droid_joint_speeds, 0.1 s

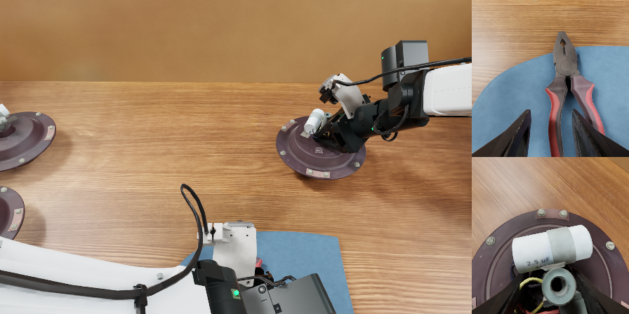R joints 0 114 73 -15 -31 -41, 473 -158 88, 47 52 -71, 77 -64 4, 39. L joints -72 95 42 -25 -40 -69, 189 16 54, 66 4 -75, 4 -100 -2, 37. Camera 1 -1 531, 67 3 -74, 3 -100 -1

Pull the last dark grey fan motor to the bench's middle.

[0.35, -0.13, -0.20, 0.22, 0.25, 0.31, 1.00, 0.00, 0.00, 0.00, 0.00, 0.00, 0.00, 0.61]
